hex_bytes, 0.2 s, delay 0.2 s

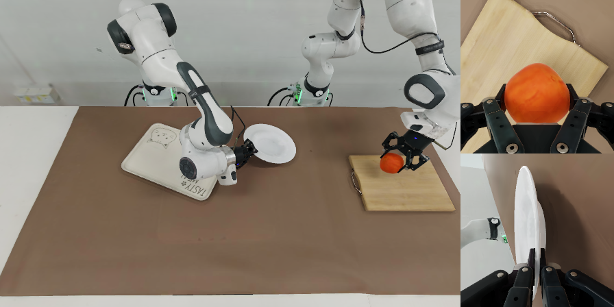R 104 822 598, 64 52 56, -38 85 -36, 7. L 598 789 525, -21 97 -12, -55 -2 83, 70. Camera 887, 1 81 58, 100 -1 0

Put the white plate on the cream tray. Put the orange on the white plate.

77C7C67247F384F832FFF9088E78008128117C1A79
